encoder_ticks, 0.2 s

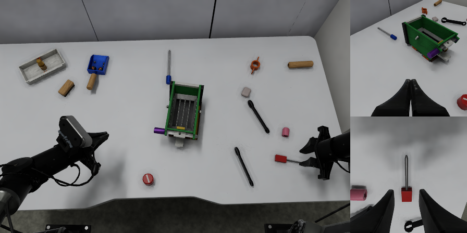R joints -34 95 -43 22 51 52, 223 -369 55, 5 28 -96, -98 20 0, 31. L joints 11 70 -20 91 -43 -49, 258 195 152, 57 -63 -53, -75 -67 -1, 0. Camera 9 2 853, 40 0 -92, -1 -100 -1
1662,3127,1554,2294,2629,2637,31,2173,2847,1824,3086,1559,1487,0

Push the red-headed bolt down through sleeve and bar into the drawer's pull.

1678,3157,1580,2317,2573,2619,31,2174,2852,1824,3094,1550,1485,0
